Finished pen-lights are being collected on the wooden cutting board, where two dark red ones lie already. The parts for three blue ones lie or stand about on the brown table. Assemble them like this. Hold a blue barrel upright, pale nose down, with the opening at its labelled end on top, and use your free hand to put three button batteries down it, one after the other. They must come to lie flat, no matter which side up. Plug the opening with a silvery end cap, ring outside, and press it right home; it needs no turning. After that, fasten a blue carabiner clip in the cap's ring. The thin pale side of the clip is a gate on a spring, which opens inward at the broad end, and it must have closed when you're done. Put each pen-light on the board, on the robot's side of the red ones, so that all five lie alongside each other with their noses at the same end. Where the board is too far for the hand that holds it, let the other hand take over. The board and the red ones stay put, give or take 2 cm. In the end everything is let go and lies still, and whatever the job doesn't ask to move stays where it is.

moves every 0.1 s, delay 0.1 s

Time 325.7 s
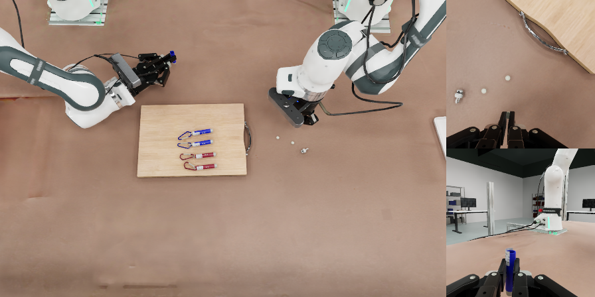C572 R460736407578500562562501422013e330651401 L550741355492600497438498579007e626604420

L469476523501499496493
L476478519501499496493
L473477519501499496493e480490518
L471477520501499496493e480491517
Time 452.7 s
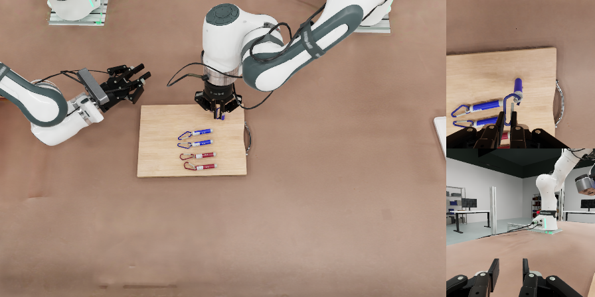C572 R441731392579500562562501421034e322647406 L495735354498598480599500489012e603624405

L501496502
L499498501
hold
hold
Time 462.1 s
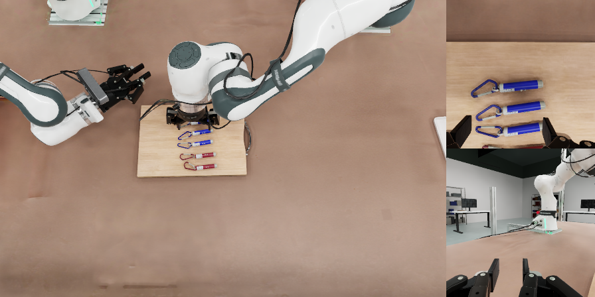C572 R441731392579500562562501421034e322646406 L478746348500600496600500500088e586649399

L513507502505485500500
L510508504505491501500
L506507505504495501500
L504508507504498502500e502496500
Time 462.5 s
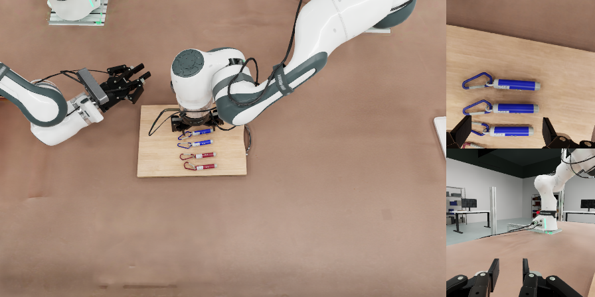C572 R441731392579500562562501421034e322646406 L481748346502600497599499515088e586650399

L502509508504499502500
L501508508503500502500
L500508508503501502500
L499507508503501502500
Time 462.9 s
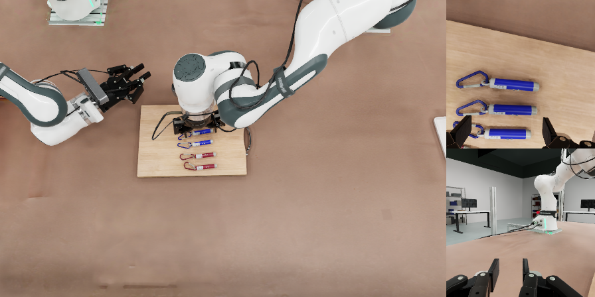C572 R441731392579500562562501421034e322646406 L482751346502600498599498517088e586650399

L499506508503501502500
L499505508503501502500
L498504508503500503500
L498503508504500503500
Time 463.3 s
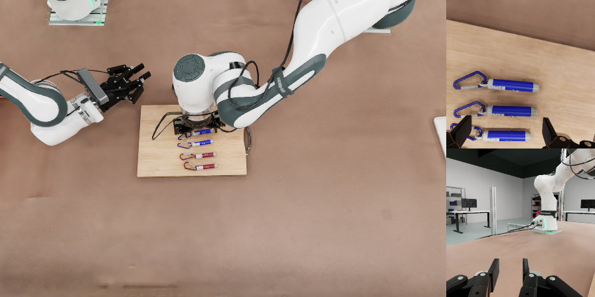C572 R441731392579500562562501421034e322646406 L482752346503600497599498517088e585650399

L498503508504500503500
L500502507503501502500
L501501505
L502500503
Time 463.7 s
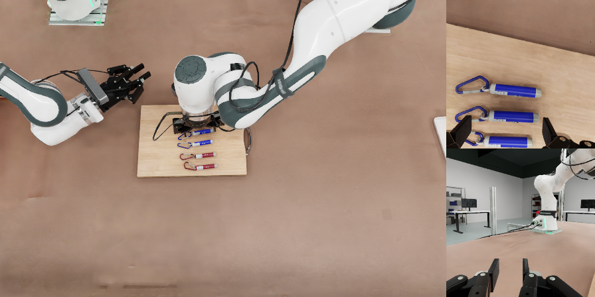C572 R441731392579500562562501421034e322646406 L481753348501600500598499518088e585650399

L503498501
L503497499
L502496499
L501496500
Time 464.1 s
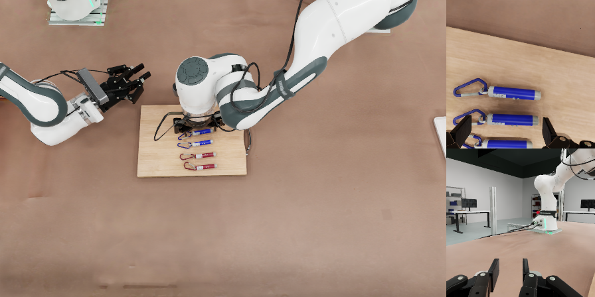C572 R441731392579500562562501421034e322646406 L481753348500600501599500517088e586650399

L500496501
L500497502
L500498502
hold
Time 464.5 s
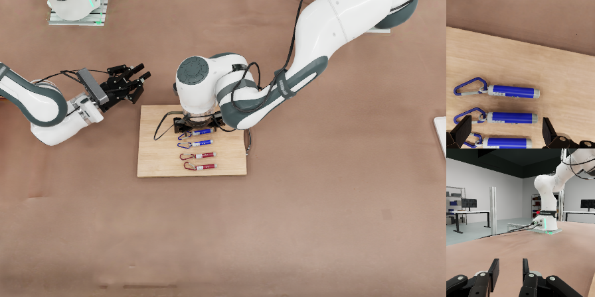C572 R441731392579500562562501421034e322646406 L481752348500600501599500516088e586650399

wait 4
L500503500
L500506500
L500508500500498500500
L500510499
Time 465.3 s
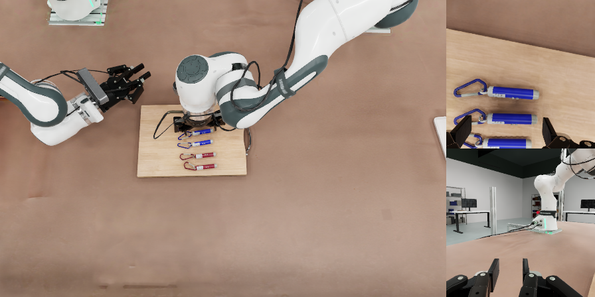C572 R441731392579500562562501421034e322646406 L481752348500600501599500515088e586650399

L500511499
L499511498
L498511498
L497510497
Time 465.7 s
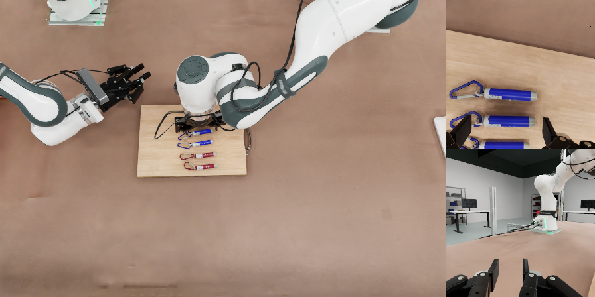C572 R441731392579500562562501421034e322646406 L482753349501600501599499515088e586650399

L497509497
L496509497
L496509497
L496509498
L496508498
L496506498
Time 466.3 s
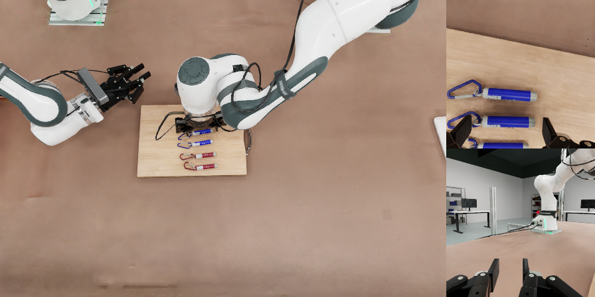C572 R441731392579500562562501421034e322646406 L482755349501600501599499516088e586650399

L497504498
L497501497
L498499496
L498499496
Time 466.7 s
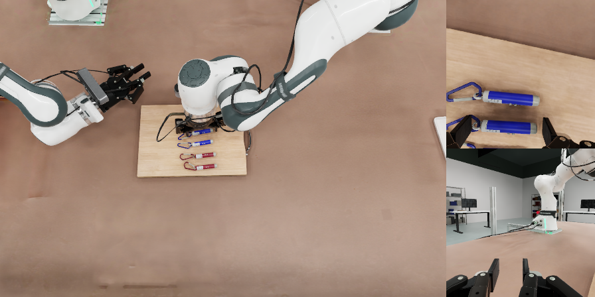C572 R441731392579500562562501421034e322646406 L482756349500600501598500517088e586651399

L498499497
L499500498
hold
hold
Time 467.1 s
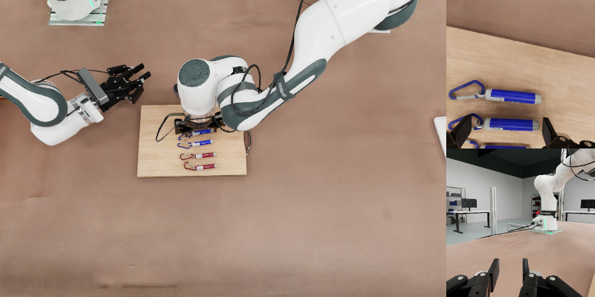C572 R441731392579500562562501421034e322646406 L481756348499600501598500517088e586651399

hold
hold
hold
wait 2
L501499500500500499476
